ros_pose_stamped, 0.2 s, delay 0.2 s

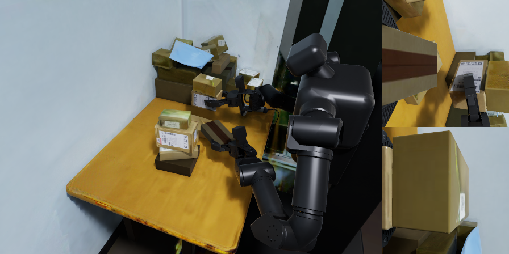R 482 -209 183, 97 -5 -26, -5 -100 1, 78. L 343 -11 108, 72 -60 -34, -64 -76 -1, 98. Camera 108 913 906, 31 -73 -61, -92 -39 0
right_pose: {position: {x: 0.4819, y: -0.2085, z: 0.1827}, orientation: {x: 0.792, y: -0.015, z: 0.610, w: 0.019}}
right_gripper: {position: 0.0775}
left_pose: {position: {x: 0.3427, y: -0.0109, z: 0.1082}, orientation: {x: 0.768, y: -0.283, z: 0.541, w: 0.194}}
left_gripper: {position: 0.0975}

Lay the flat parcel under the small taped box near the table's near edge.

right_pose: {position: {x: 0.4823, y: -0.1590, z: 0.1253}, orientation: {x: 0.794, y: -0.014, z: 0.608, w: 0.014}}
right_gripper: {position: 0.0616}
left_pose: {position: {x: 0.2811, y: 0.0571, z: 0.0855}, orientation: {x: 0.755, y: -0.318, z: 0.529, w: 0.222}}
left_gripper: {position: 0.0845}
